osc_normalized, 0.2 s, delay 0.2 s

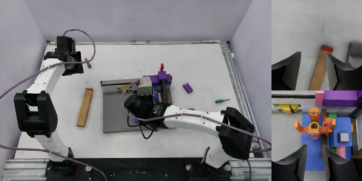R 270 -21 143, 85 6 -52, 8 -100 2, 30. L 432 308 149, 56 9 -82, 16 -99 0, 48. Camera -168 9 954, 52 0 -86, -1 -100 0

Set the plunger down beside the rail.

[-0.023, -0.062, 0.080, 0.049, 0.140, -0.020, 0.33, 0.140, -0.028, -0.071, 0.006, -0.014, 0.082, -0.05]
